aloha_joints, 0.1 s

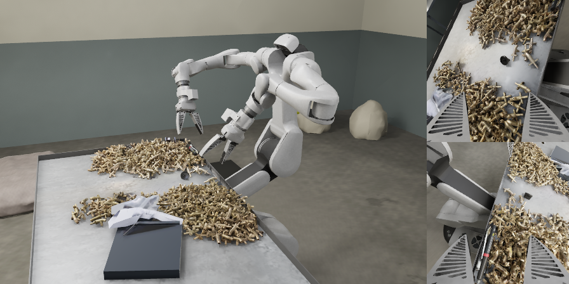R joints -105 -87 15 -112 26 1 72, 379 -235 124, 4 55 -83, 95 23 20, 119. L joints 48 78 33 -163 -88 79 29, 402 145 137, 57 -21 -80, -81 -32 -49, 119. Camera 963 1684 804, -32 -88 -34, -94 35 0
[0.845, 1.366, 0.581, -2.847, -1.528, 1.380, 0.502, 0.99, -1.829, -1.519, 0.254, -1.962, 0.455, 0.026, 1.261, 0.99]

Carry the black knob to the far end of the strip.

[0.471, 1.340, 0.937, -2.820, -1.494, 1.386, 0.462, 0.66, -1.358, -1.502, -0.152, -1.951, 0.424, 0.056, 1.354, 0.66]
